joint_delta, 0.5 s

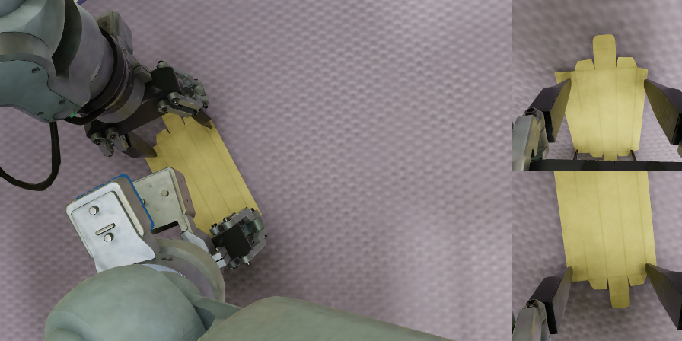R joints -25 70 -70 83 95 -21 51, 318 25 15, 25 12 -96, 43 -90 0, 64. L joints 17 -72 55 -56 -145 20 -61, 410 70 15, -14 -7 -99, 43 -90 0, 63. Camera 307 -198 707, 10 26 -96, 3 -97 -26

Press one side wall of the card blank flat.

R524457523621545481586532 L468553478384460471425530
